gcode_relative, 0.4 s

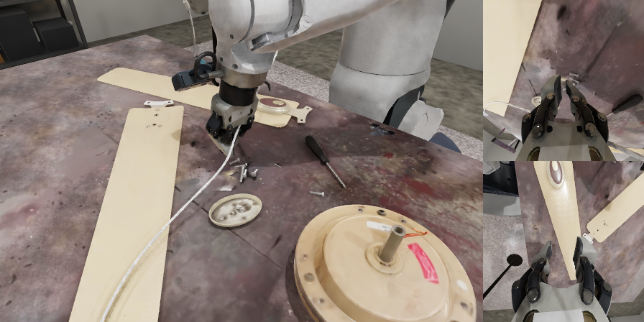R 349 -253 201, 7 41 -91, 97 16 15, 41. L 534 12 47, 9 -19 -98, -100 1 -10, 7. Camera 806 355 384, -51 -57 -65, -74 67 0

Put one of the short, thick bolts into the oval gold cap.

T1 G91 G1 X0.0 Y0.0 Z0.0 A0.0 B0.0 C0.0 S41.7
T2 G91 G1 X37.2 Y34.9 Z0.1 A-5.9 B-5.4 C-0.2 S0.0
